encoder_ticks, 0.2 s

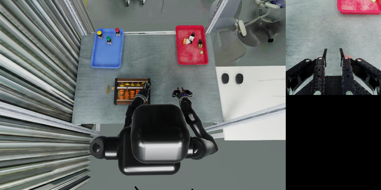R joints 0 -25 22 -117 68 30 57, 402 -233 118, 74 1 -67, 2 -100 0, 29. L joints -3 -14 -23 -100 2 45 4, 434 -11 123, 79 -35 -50, -51 5 -86, 17. Camera 8 14 1247, 30 2 -96, 1 -100 -2
2047,1763,2293,716,2827,2387,2692,29,2011,1884,1790,915,2071,2558,2092,17

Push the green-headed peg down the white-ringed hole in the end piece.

2047,1763,2293,716,2827,2387,2692,29,2014,1884,1803,917,2396,2500,2306,0
